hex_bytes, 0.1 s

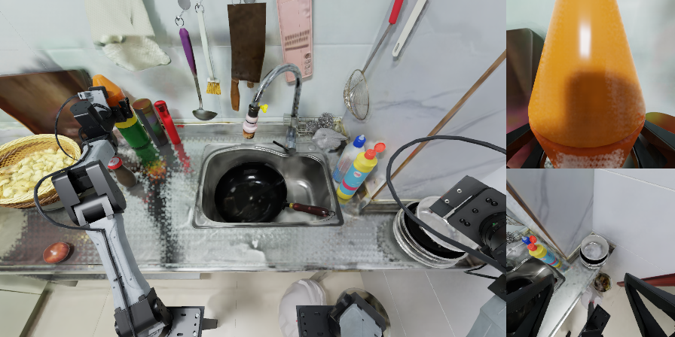R 363 312 128, 60 64 48, 62 0 -78, 97. L -532 475 673, -14 2 99, 99 -1 14, 88. Camera 695, -1 80 60, 100 2 0

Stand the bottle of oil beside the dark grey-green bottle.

80080080080080080001473D7F98148007A77E0495
